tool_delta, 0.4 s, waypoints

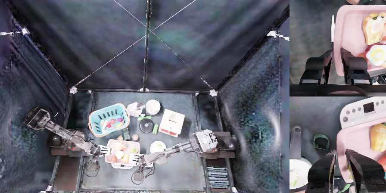R -6 1140 102, -25 97 6, -94 -26 22, 13. L -216 1140 143, 25 97 -3, 96 -25 -9, 13. Camera 1245, 3 90 44, 100 -3 0

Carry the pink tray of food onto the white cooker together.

R502501502500501501487 L501500507500501500487
